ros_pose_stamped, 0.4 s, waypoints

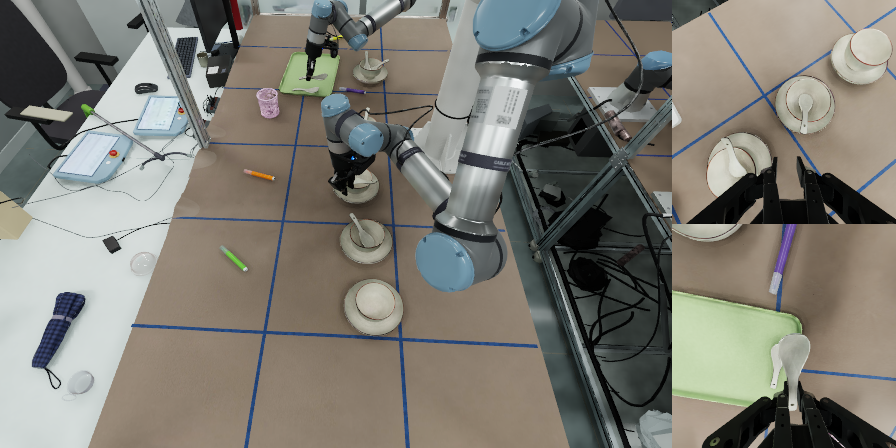R 568 -367 98, 24 3 -97, -8 100 1, 16. L 374 361 156, -14 7 -99, 59 80 -3, 33. Camera 385 1103 1016, 2 -57 -82, -100 -4 0
right_pose: {position: {x: 0.5682, y: -0.3666, z: 0.0978}, orientation: {x: -0.040, y: 0.992, z: 0.010, w: 0.123}}
right_gripper: {position: 0.0161}
left_pose: {position: {x: 0.3741, y: 0.3607, z: 0.1559}, orientation: {x: -0.313, y: -0.947, z: -0.011, w: 0.076}}
left_gripper: {position: 0.0332}

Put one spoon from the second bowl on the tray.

right_pose: {position: {x: 0.6060, y: -0.4472, z: 0.0492}, orientation: {x: 0.054, y: 0.992, z: -0.008, w: 0.117}}
right_gripper: {position: 0.0000}
left_pose: {position: {x: 0.3608, y: 0.4186, z: 0.1468}, orientation: {x: -0.426, y: -0.900, z: -0.018, w: 0.088}}
left_gripper: {position: 0.0336}
